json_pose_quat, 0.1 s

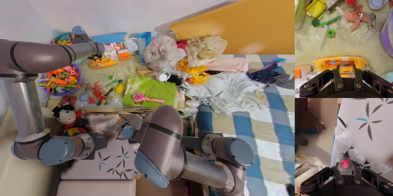R 83 130 404, 0 0 -100, -9 100 0, 51. L 757 486 572, 0 0 -100, -17 99 0, 48. Camera 73 2 1429, 32 0 -95, 0 -100 0
{"right": {"position": [0.083, 0.130, 0.404], "rotation": [0.001, 0.043, -0.999, 0.001], "gripper": 0.051}, "left": {"position": [0.757, 0.486, 0.572], "rotation": [0.000, 0.084, -0.996, -0.001], "gripper": 0.048}}

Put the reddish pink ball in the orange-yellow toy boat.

{"right": {"position": [0.081, 0.129, 0.453]}, "left": {"position": [0.716, 0.457, 0.652], "rotation": [0.010, 0.037, -0.999, -0.015]}}
